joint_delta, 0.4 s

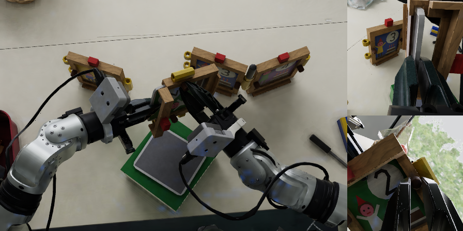R joints -47 -60 50 -33 28 16 -21, 333 -22 235, 78 62 9, 42 -62 66, 12. L joints -48 56 -17 -12 -68 44 -28, 322 34 198, 37 -88 -30, -88 -43 18, 4. Camera 85 14 946, 28 -2 -96, -6 -100 0

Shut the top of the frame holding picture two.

R501502500504498490505488 L501497498501502497495515
